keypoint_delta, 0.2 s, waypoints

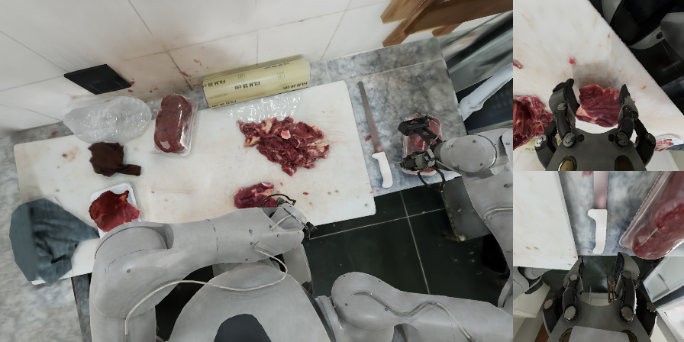R 482 675 74, 0 100 0, 97 0 25, 55. L 70 763 -97, 2 100 1, -61 2 -79, 75. Camera 782, 0 100 7, 100 0 0

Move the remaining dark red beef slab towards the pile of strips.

R500500500495500499504500501 L502506501523499527479501470
